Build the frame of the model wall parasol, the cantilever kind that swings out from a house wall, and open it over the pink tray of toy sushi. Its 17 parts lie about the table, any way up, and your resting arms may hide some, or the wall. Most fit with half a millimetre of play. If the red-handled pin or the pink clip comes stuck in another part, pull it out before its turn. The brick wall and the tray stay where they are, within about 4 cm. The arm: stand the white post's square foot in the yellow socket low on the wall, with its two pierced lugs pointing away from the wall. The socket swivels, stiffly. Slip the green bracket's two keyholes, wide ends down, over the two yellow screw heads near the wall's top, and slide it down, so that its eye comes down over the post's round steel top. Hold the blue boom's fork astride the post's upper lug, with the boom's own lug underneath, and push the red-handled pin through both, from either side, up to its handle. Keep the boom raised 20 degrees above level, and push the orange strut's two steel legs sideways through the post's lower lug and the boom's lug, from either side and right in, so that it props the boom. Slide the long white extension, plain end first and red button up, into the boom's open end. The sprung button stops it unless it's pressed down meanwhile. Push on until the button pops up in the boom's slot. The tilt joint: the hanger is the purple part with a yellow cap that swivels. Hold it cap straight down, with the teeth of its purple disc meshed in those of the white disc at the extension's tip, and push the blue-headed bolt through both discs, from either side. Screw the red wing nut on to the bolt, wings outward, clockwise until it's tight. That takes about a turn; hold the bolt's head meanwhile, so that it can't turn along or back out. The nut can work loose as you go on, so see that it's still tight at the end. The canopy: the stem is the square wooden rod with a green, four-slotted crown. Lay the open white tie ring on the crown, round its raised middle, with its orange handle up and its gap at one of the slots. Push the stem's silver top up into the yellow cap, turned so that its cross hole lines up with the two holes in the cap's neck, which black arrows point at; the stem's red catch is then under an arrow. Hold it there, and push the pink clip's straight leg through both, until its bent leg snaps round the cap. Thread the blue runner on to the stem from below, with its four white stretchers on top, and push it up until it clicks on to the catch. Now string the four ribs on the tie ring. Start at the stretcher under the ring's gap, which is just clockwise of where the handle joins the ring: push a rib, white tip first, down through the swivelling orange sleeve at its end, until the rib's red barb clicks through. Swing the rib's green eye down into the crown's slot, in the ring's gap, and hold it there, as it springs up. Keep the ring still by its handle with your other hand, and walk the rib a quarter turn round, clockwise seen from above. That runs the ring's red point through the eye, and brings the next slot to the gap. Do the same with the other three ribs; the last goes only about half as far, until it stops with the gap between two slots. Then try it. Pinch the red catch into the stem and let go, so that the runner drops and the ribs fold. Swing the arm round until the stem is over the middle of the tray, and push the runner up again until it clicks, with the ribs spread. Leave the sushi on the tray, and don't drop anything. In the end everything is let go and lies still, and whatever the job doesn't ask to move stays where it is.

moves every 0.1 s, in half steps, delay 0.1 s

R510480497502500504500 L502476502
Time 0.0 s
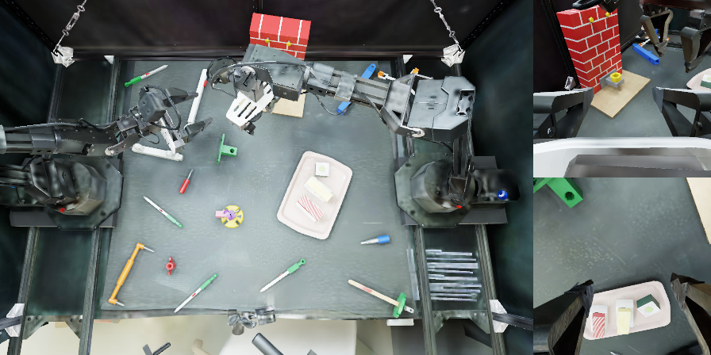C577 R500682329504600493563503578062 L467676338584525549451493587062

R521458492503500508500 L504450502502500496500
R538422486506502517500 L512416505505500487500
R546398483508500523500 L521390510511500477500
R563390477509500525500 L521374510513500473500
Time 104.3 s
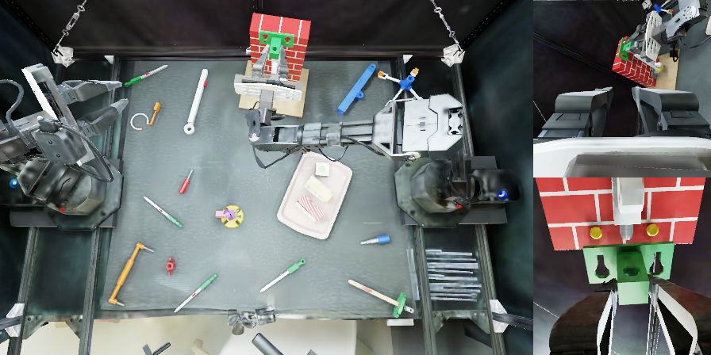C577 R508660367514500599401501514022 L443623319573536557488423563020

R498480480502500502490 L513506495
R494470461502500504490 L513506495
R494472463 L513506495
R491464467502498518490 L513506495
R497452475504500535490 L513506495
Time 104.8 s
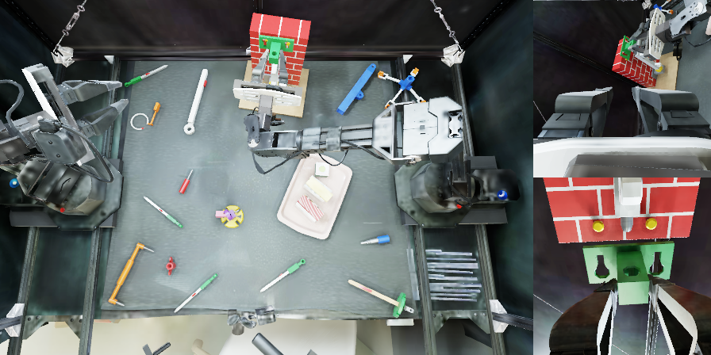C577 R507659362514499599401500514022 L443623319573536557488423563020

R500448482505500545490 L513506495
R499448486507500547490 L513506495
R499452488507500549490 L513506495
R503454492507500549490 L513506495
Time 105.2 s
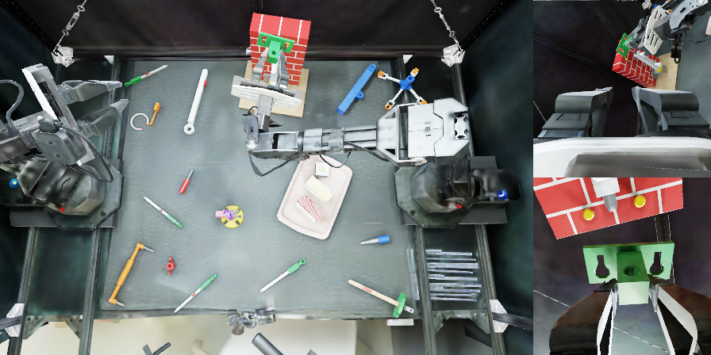C577 R508655361515500599404478515022 L443623319573536557488423563020

R503456492509500549490 L513506495
R503458492509500549490 L513506495
R501462494509500549490 L513506495
R501462494507498551490 L513506495
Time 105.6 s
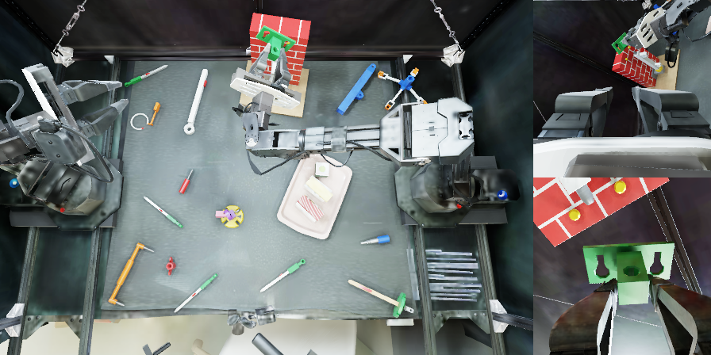C577 R508652361516500599415449513022 L443623319573536557488423563020

R501466494507498551490 L513506495
R501468494507498551490 L513506495
R501472494507500549490 L513506495
R500472496507500549490 L513506495
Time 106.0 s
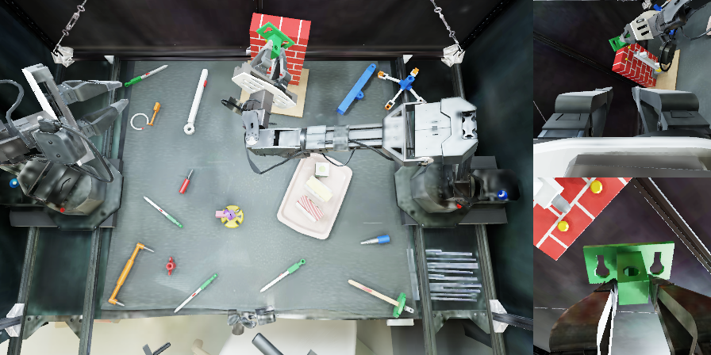C577 R508650361515501599432428511022 L443623319573536557488423563020

R500476496509500549490 L513506495
R502476496509500551490 L513506495
R502474496509500551490 L513506495
R502476498507500549490 L513506495
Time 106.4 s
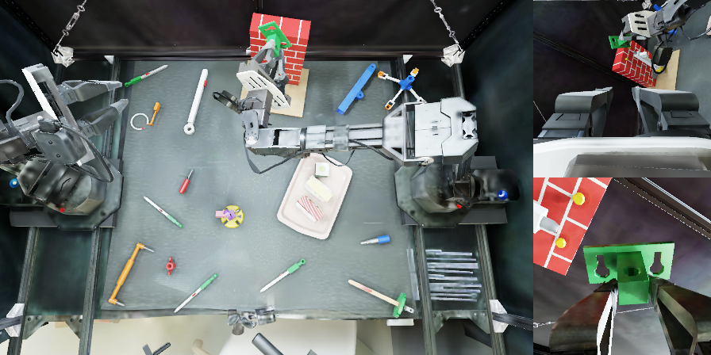C577 R509651361515501599454411508022 L443623319573536557488423563020

R502478498507500549490 L513506495
R500478496507500551490 L513506495
R500478498509500551490 L513506495
R500478498509500551490 L513506495
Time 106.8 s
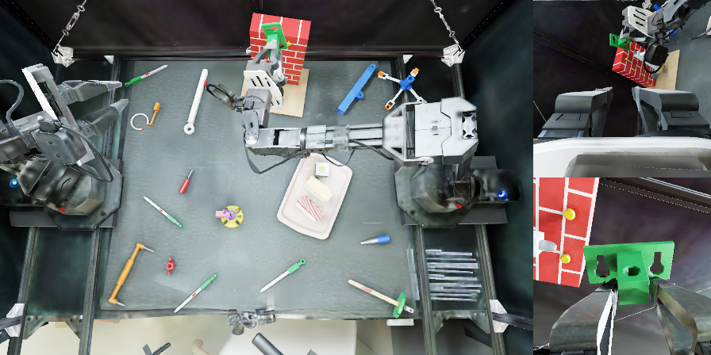C577 R509651361516501599479402504022 L443623319573536557488423563020

R500478498507500551490 L513506495
R500480498507500551490 L513506495
R500478498506500535490 L513506495
R500476498504500521490 L513506495
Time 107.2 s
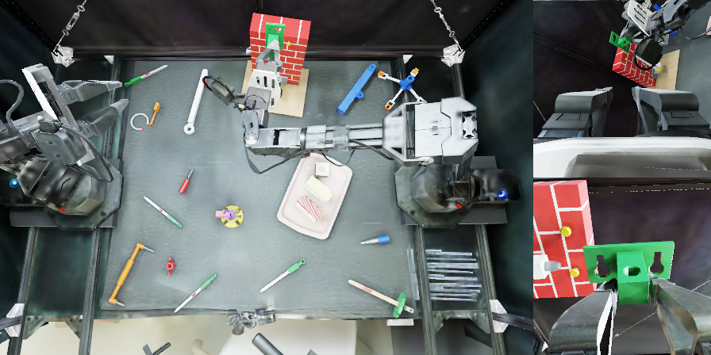C577 R509652361515501599503400501022 L443623319573536557488423563020

R502476498503500510490 L513506495
R502476498501500508490 L513506495
R500476498501500508490 L513506495
R502476498501500508490 L513506495
R500478498501500508490 L513506495
R500476496501500508490 L513506495
R500476496501500508490 L513506495
R502476498501500508490 L513506495
R502476498503500508490 L513506495
R500478498501498508490 L513506495
R500478498501500508490 L513506495
R500476496501500508490 L513506495
R502476498501500508490 L513506495
R502478498501500508490 L513506495
R502476498503500508490 L510506497
R502476498503500508490 L513506495
R502478496501500508490 L513506495
R502478498501500508490 L513508495
R502476498501500508490 L513506495
R502478496501500508490 L513506495
R502476498501500508490 L513506495
R502478498501500508490 L513506495
R502476498503500508490 L513506495
R502476498505500525490 L513506495
R502478498508500539490 L513506495
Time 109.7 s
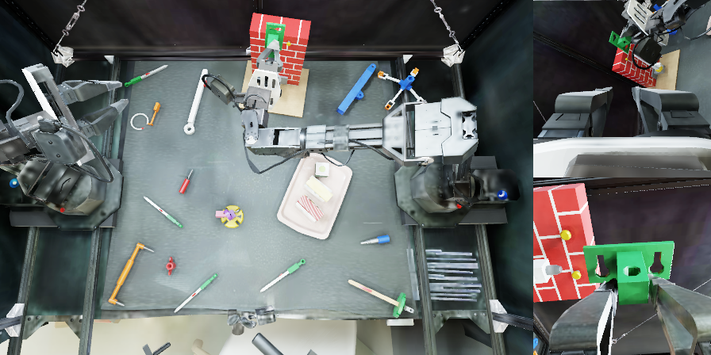C577 R508652361515502599508400500022 L444623319573536557489423563020

R502482498507500547490 L510506497
R502482498509500549490 L508506497
R502484500509500549490 L508506497
R500486498507500547490 L508506497
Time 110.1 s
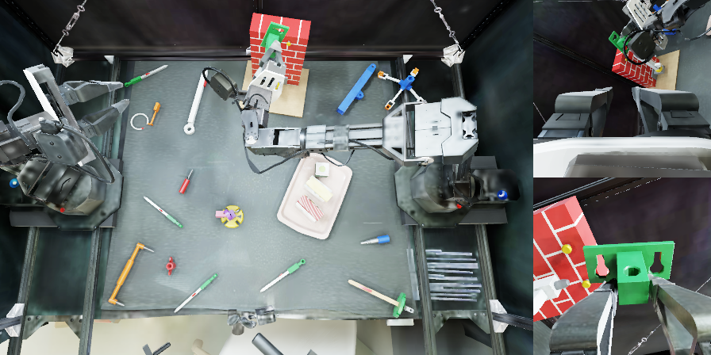C577 R508652361515502599535406496022 L444623318574536557489423563020

R502488498507500547490 L508506497
R502488500507502549490 L508506497
R502490500507502549490 L508506497
R502490502507502547490 L508506497
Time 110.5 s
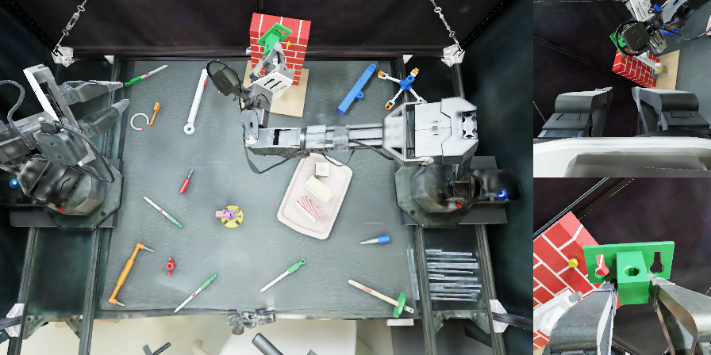C577 R508653361515502599559419493022 L444623318573536557489423563020

R502490502507500547490 L508506497
R502492504507502547490 L508506497
R502494502507502547490 L508506497
R502496504507502547490 L508504497
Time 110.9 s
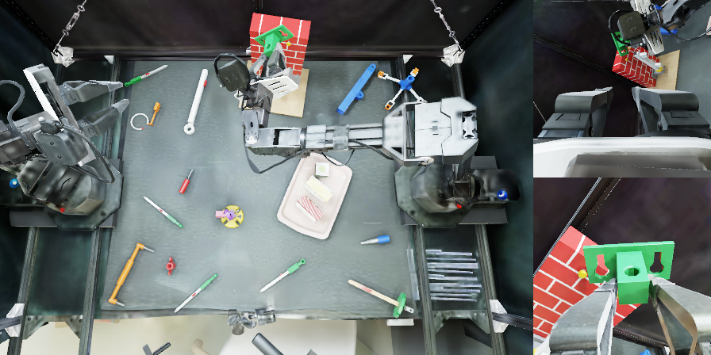C577 R507654361515502599578439490022 L444623319573536557489423563020

R502498502507502547490 L508504497
R502500504507502545490 L508506497
R502502504507502545490 L508506497
R502506504505502543490 L508506497
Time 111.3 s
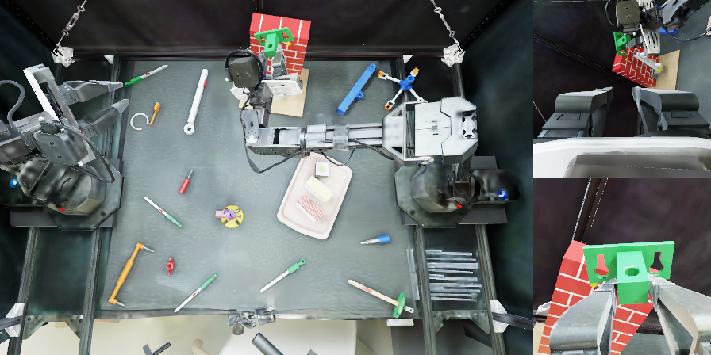C577 R507654362515503599592464487022 L444623319573536557489423563020

R501508506507502543490 L511506495
R501512506505502543490 L508506497
R501514508506502539490 L508506497
R503514508506502535490 L508506497
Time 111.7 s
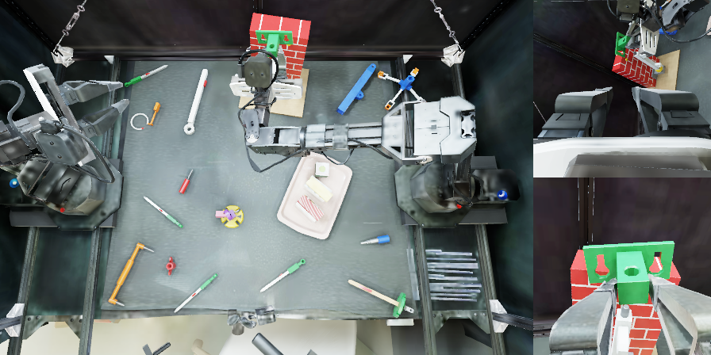C577 R507656363515503599598491485022 L444623319573536557489423563020

R503518510504502521490 L508506497
R505516511503500510490 L508506497
R505514511 L508504497
R505514511 L506504499
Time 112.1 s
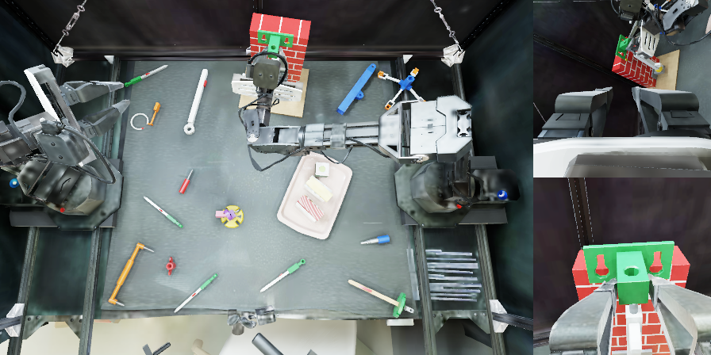C577 R508659364515503599599500485022 L444623318573536557489423563020

R503512508500502502490 L506504499
R503514508 L506504499
R503510506 L506504499
R503506506 L506504499
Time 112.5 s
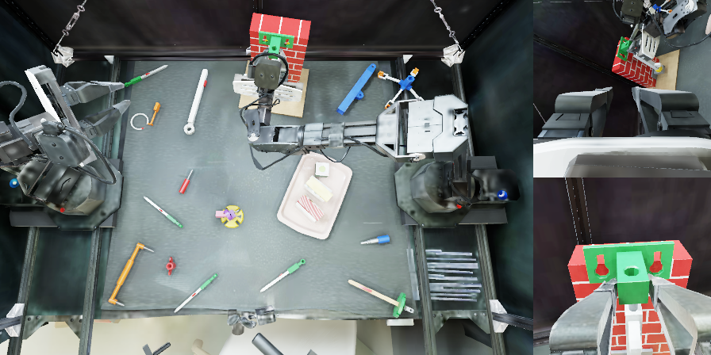C577 R508662365516503599599500484022 L444623318573536557489423563020

R502504502 L506504497
L504504498
L504504498
L506504499
L506504499
L506504499
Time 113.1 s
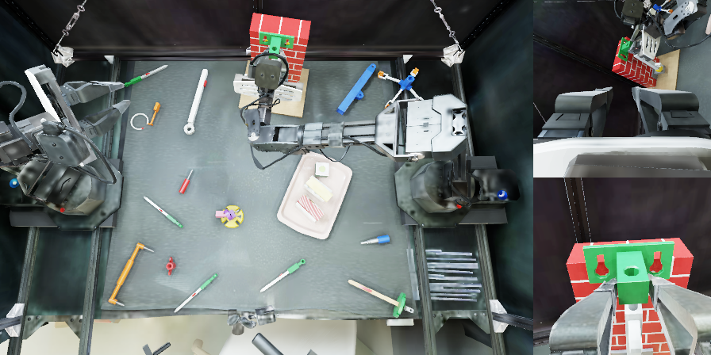C577 R508662366516504599599501484022 L444623318573536557489423562020

L504504498
L506504499
L506504497
L506504499
L504504498
L504504498
R500496500 L504504498
L506504499
L506504499
L506504499
L504504498
L506506497
L504504498
L506504499
L504504498
L506506499
L504502498
L504504498
R502506502 L506504499
R500510502 L504504498
R502516502 L504504498
R502522502 L506502499
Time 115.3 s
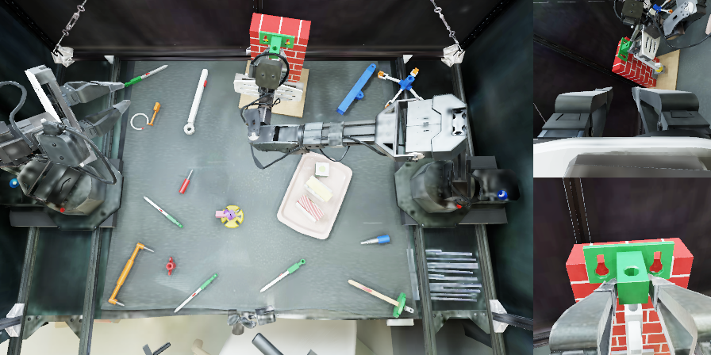C577 R508662366516503599599502484022 L444623318573536558489423562020

R502522502 L504504498
R500522502 L504504498
R500526504 L506504499
R500528504 L506504499
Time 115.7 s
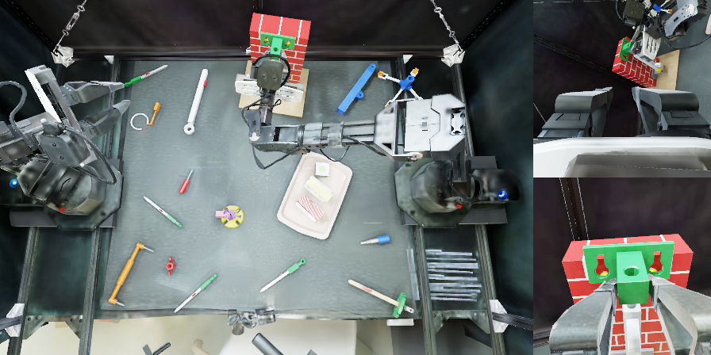C577 R509664366516503599599502484022 L444623318573536558489423562020

R500528504 L506504499
R500520502 L504504498
R500516502 L504504498
R500510500 L504504498
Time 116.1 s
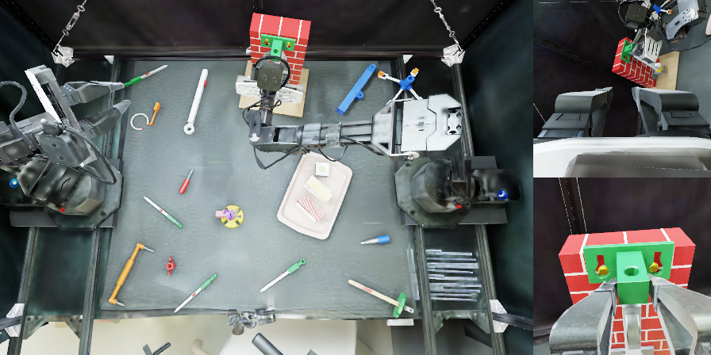C577 R509666367516503599599502484022 L444623318573536557489423562020

R500508500 L504502498
R500510500 L504504498
R498508500 L504504498
R498508500 L506504499
R498508500 L506504499
R500508500 L506502499
R498508500 L504504498
R500508500 L504504498
R498508500 L504504498
R498508500 L504504498
R498510500 L504504498
R498508500 L504504498
R500508500 L504504498
R498508500 L504504498
R498508500 L504504498
R498508500 L504504498
R498508500 L504504498
R500508500 L504504498
R498508500 L504504498
R498508500 L504504498
R498508500 L504504498
R498508500 L506504499
R498508500 L504504498
R498508500 L504502498
R500506500 L504504498
R500504500 L504504498
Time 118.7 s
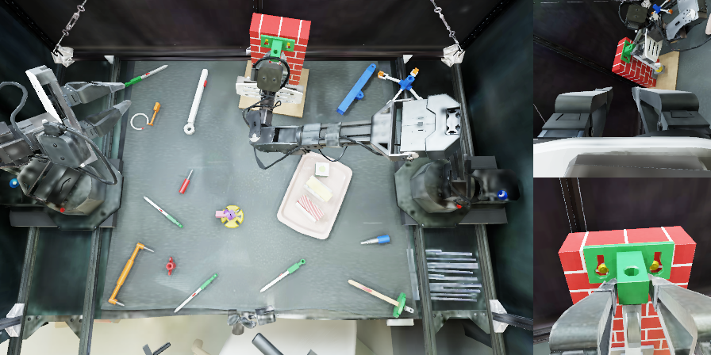C577 R509667367516503599599501484022 L444623318573536557490422562020

R500504500 L504504498
R498510500498500500490 L504504498
R500516502496500498490 L504502500
R502514500 L502502500
R502508502 L504504498
R502500502 L504504498
R504496502502500500490 L504504498
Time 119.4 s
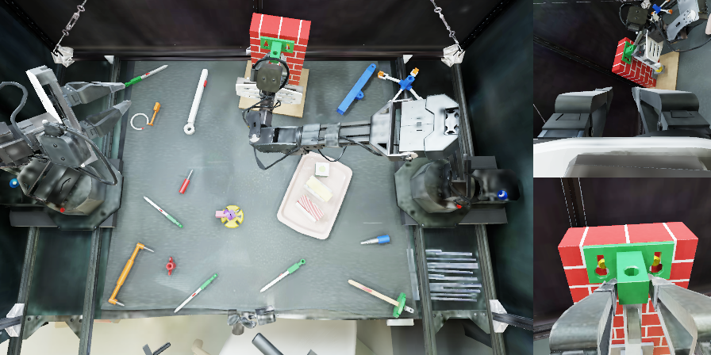C577 R509668367516504599599501484022 L445623318573536557490422562020

L502502500
hold
R502496500
hold
R502496500 L502504500
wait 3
R502496500
R500496500
hold
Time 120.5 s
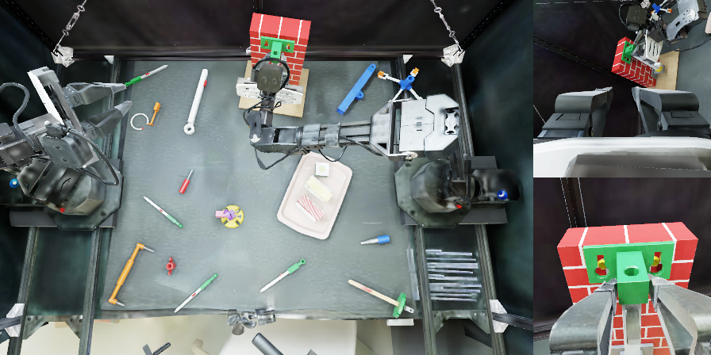C577 R509668367516504599599501484022 L445624318573536558490422562020

R500496500
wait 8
R500496500
R502496500
R502496502
R501500506
R503500508
R501500510
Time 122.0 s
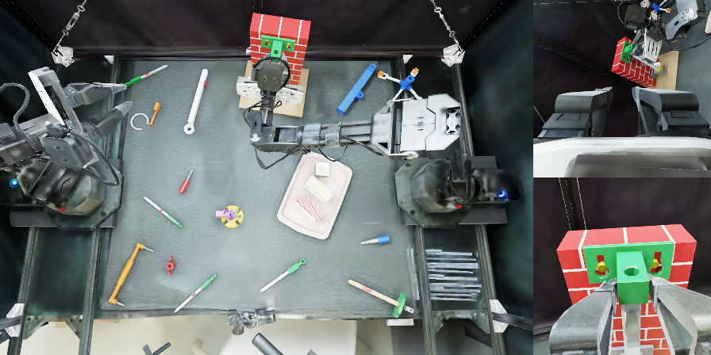C577 R509667368516504599599501484022 L445624318573536558490422562020

R499498512
R495494510500500502490
R497494510
R497496510
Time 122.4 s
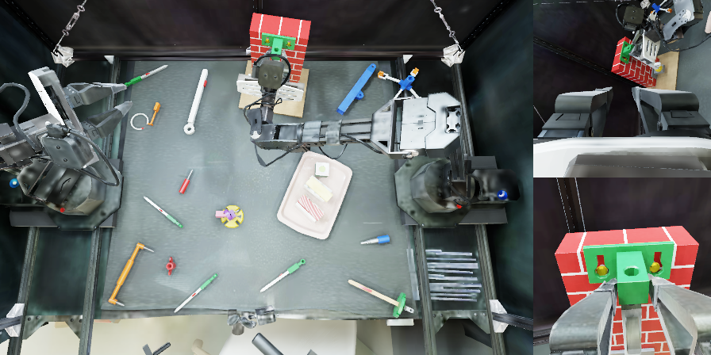C577 R509667369516504599599502484022 L445624318573536558490422562020

R498496516
R500494518
R500494520
R500500500
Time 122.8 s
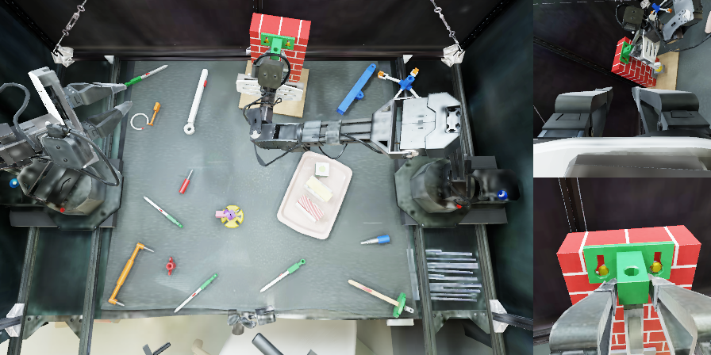C577 R509667369516504599599502484022 L445624318573536558490422562020

R500500500500500500490
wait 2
R498502496
R495500489
R494502485
R494502485498498498490
R493508487
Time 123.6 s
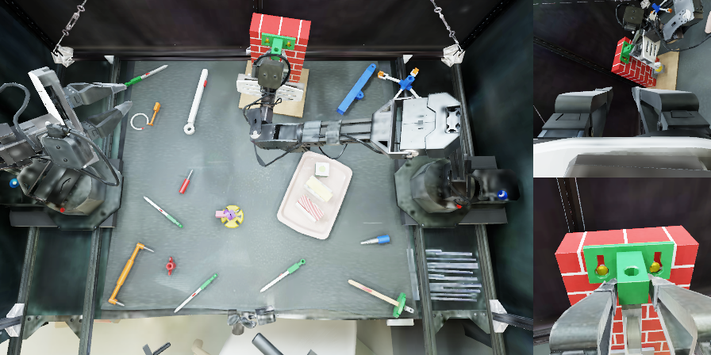C577 R509667368516504599599502484022 L445624318573536558490422562020

R495512489498498496490
R495510491
R497508494
R498510500
R500510504
R501510508
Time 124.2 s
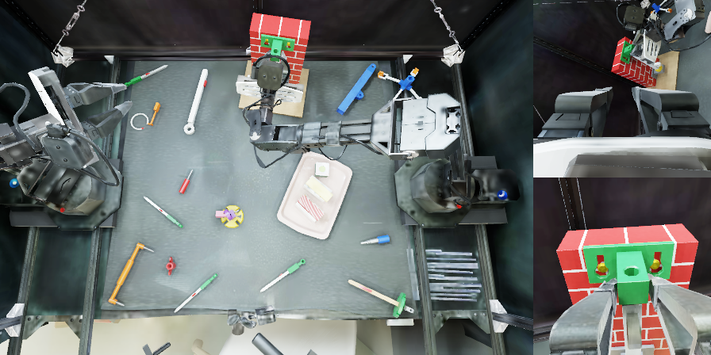C577 R509668368516505599599501484022 L445624318573536558490422562020

R503510510
R503510510
R505510511
R501508508
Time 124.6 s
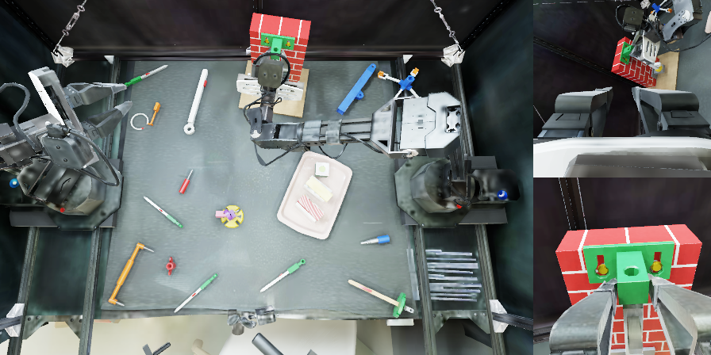C577 R509668369516505599599501484022 L445624318573536558490422562020

R501508508
R503506510
R503508510
R503506510
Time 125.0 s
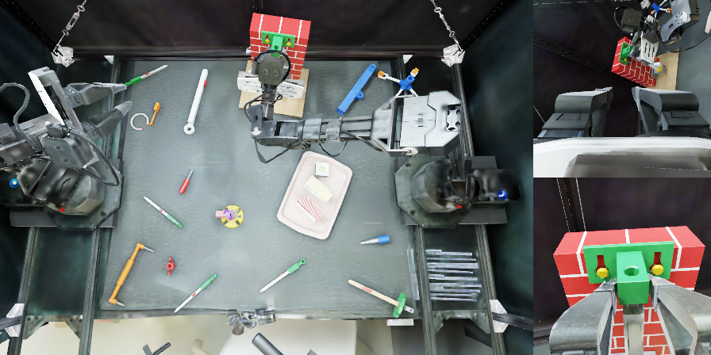C577 R509668371515505599599501484022 L445624318573536558490422562020

R503508510
R503508510
R503508508
R500500500500500500490
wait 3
R502500500
R504500500500502500490
R504500502
R504498502
R504500502
R500502500500500498490
hold
hold
R502502502
hold
hold
R502502502
hold
R500506500
R500510500
R500516500
R502520502
R500524500
R502530502
R502534500
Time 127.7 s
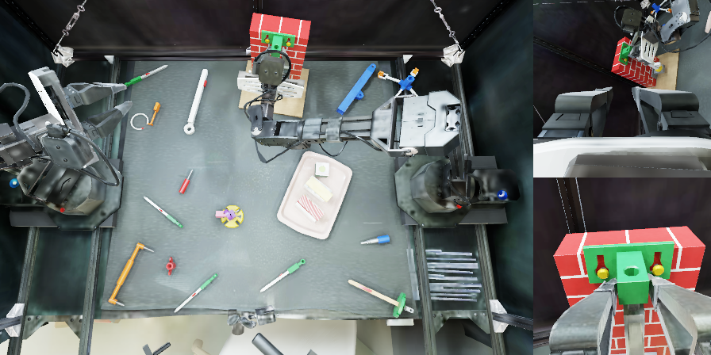C577 R509668371515504599599502485022 L445624318573536558490422562020

R504534500
R504534500
R502538502
R500534500
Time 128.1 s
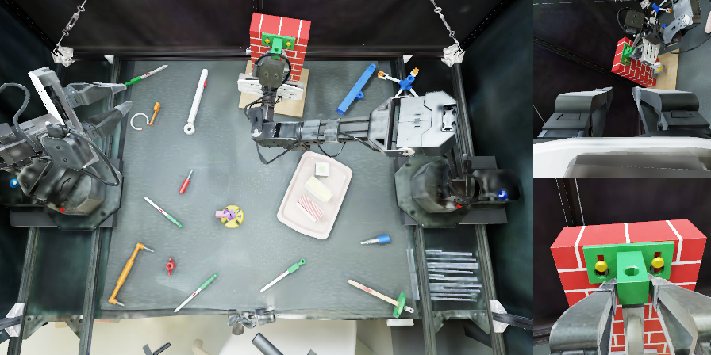C577 R509671371516504599599502484022 L445624318573536558490422562020

R502538502
R500536500
R502536500
R502536500
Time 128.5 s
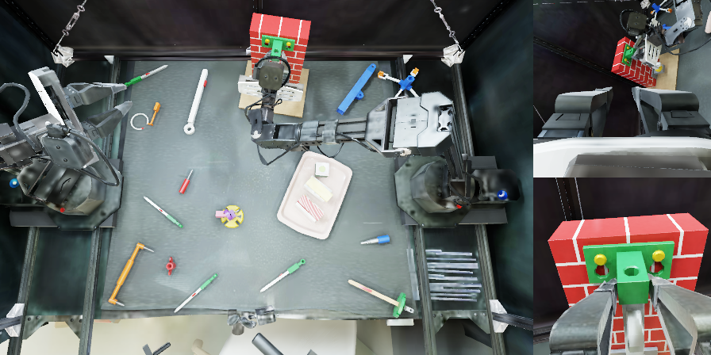C577 R509672371516503599599502484022 L445624318573536558490422562020

R502536500
R504536500
R504534500496502496490
R504534500
R502534500494500495490
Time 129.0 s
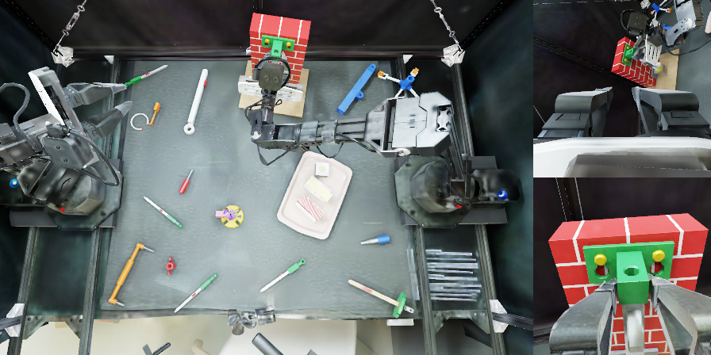C577 R509672371516502599599502484022 L445624318573536558490422562020

R502534500494500495490
R502534500494500497490
R500518500496500498490
R500500500500500500490
R500502500500500500518
R500504500498500500518
R498504500498500500516
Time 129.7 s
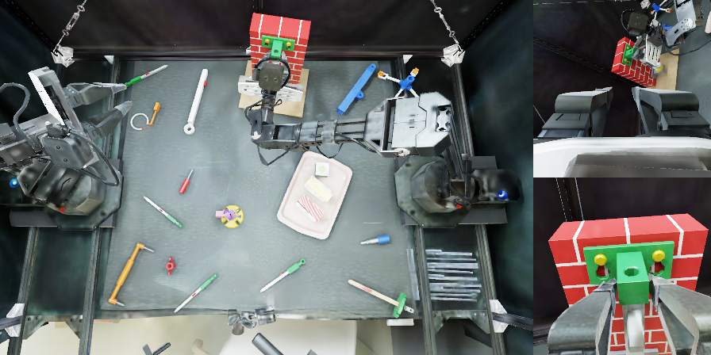C577 R509672371516502599599502484036 L445624318573536558490422562020

hold
R498504498
R500504500
R498504498
R498504498
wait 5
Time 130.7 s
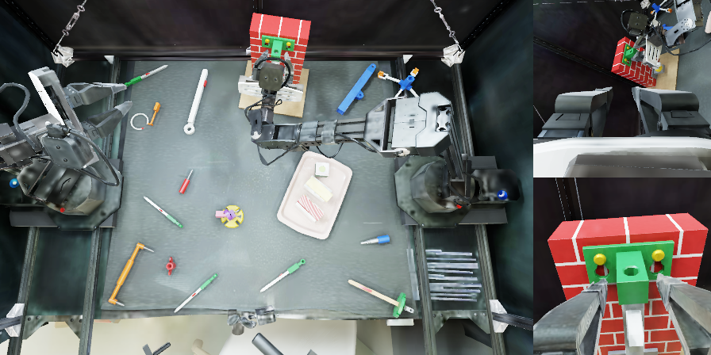C577 R510672371516502599599502484039 L445624318573536558490422562020

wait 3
L507514487499506506500
L517530472501510514500
L525544452501518524500
L531556439503526530500
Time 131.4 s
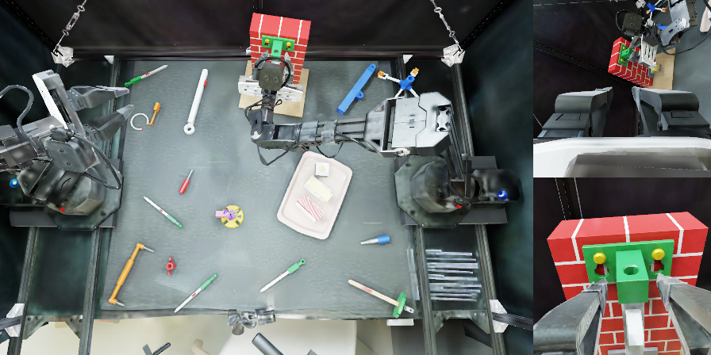C577 R510672371516503599599502484039 L447627315573541554498421562020

L521542454502520520500
L519542454500518520506
L518550446501522524506
L515546449502520522500
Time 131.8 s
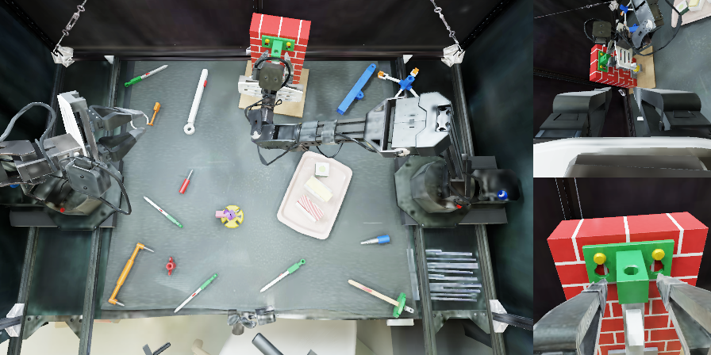C577 R510672371516503599599502484039 L450634307573551546516422560025

L512548445502522522500
L510554441503524526500
L509546451502520522500
L506548448502522522500
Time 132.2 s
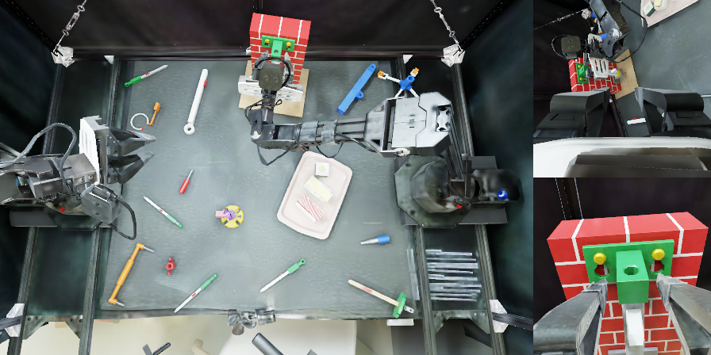C577 R510672371516503599599502484039 L452642298570560538534424556025

L502552440501524526500
L501544450502520522500
L498546445500522522500
L494550439501526524500
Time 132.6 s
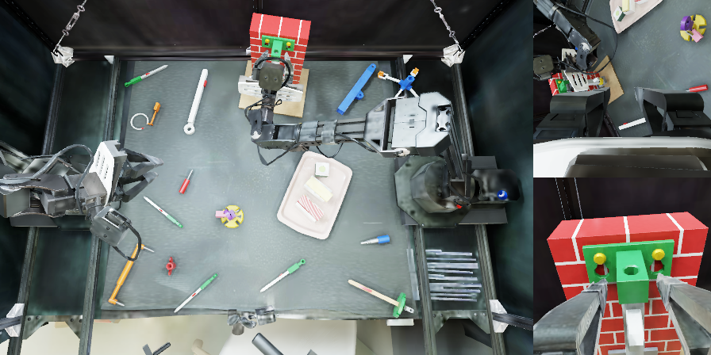C577 R510672371516503599599502484039 L453649290566569531550429550025

L495542449500522520500
L489544449500522520500
L486550444501524524500
L487544450502520520500
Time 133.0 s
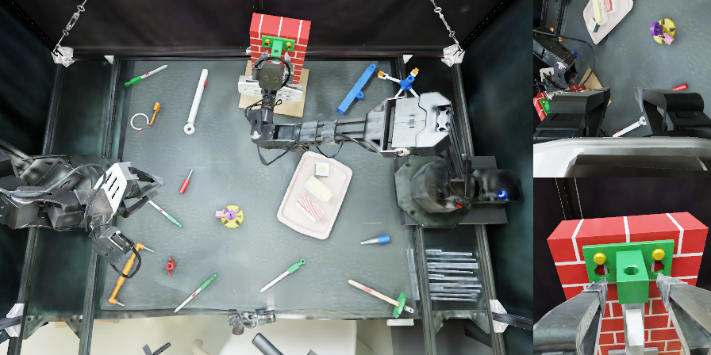C577 R510672371516503599599502484039 L452657281560577523565437542025

L481546448502522522500
L478548443501526524500
L481540452500522520500
L475542449500522522500
